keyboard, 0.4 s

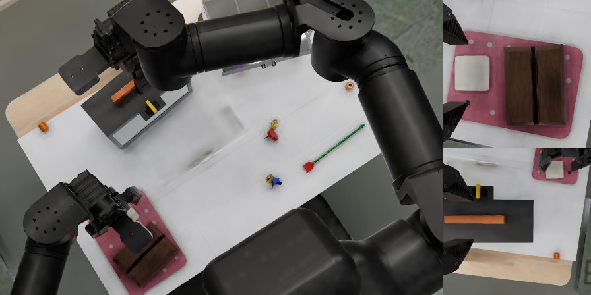R -177 1091 320, -8 99 -7, -66 0 76, 55. L -231 1295 61, -1 100 1, -73 0 -68, 80. Camera 1338, 0 99 16, 100 0 0

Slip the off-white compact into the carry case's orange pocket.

L> f10 s1 x12
